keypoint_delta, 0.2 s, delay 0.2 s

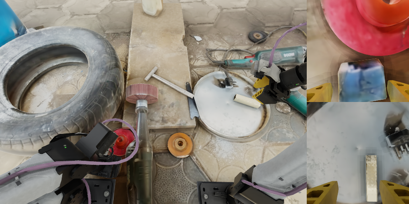R 350 503 314, -44 88 16, 38 3 92, 47. L -169 601 92, 6 99 12, 98 -3 -20, 61. Camera 625, -1 88 48, 100 1 0

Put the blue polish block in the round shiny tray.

R500500500498500496502500504 L501501502500499506508501502
